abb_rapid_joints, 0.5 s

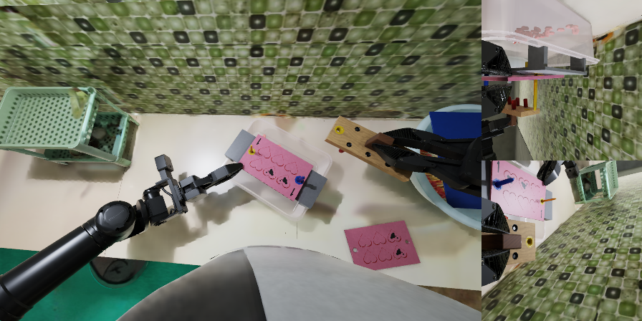R joints 33 -17 -34 -143 -10 30 79, 292 -214 238, 45 79 -43, 87 -49 0, 18. L joints 28 53 -23 -108 106 21 -37, 256 87 115, 50 -87 0, 0 0 100, 9. Camera 144 44 607, 26 8 -96, 6 -100 -6
T_ROB_R: MoveAbsJ [32.7,-16.7,-34.0,-143.1,-9.5,29.7,78.6], vmax, fine, tool0;
T_ROB_R: g_MoveTo 18.0;
T_ROB_L: MoveAbsJ [27.8,53.1,-22.6,-107.5,105.7,21.4,-36.9], vmax, fine, tool0;
T_ROB_L: g_MoveTo 9.2;

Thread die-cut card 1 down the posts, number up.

T_ROB_R: g_MoveTo 0.0;
T_ROB_L: MoveAbsJ [30.8,55.7,-21.0,-107.6,106.1,20.8,-39.8], vmax, fine, tool0;
T_ROB_L: g_MoveTo 8.3;
